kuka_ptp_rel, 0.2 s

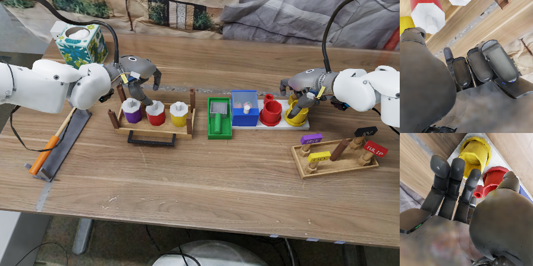R joints 34 -45 -119 -84 1 -7 12, 667 -148 99, -8 43 -90, 98 18 0, 69, tips -65 123 240, -65 208 238, -92 134 186, -105 129 162, -108 128 139. L joints -50 53 146 -93 -15 6 19, 633 254 123, 8 5 -100, 100 -4 8, 38, tips -74 137 220, -73 188 220, -36 153 135, -15 153 131, 1 157 123. Camera 98 48 786, 54 7 -84, 12 -99 0

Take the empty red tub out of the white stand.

R: PTP_REL {A1 -1.00, A2 3.21, A3 0.98, A4 1.30, A5 0.89, A6 -2.51, A7 0.44}
R: GRIP(75.2)
R: SET_thumb({thumb_x 0.5, thumb_y -1.3, thumb_z 0.1})
R: SET_index({index_x 1.3, index_y 2.7, index_z 0.2})
L: GRIP(37.3)
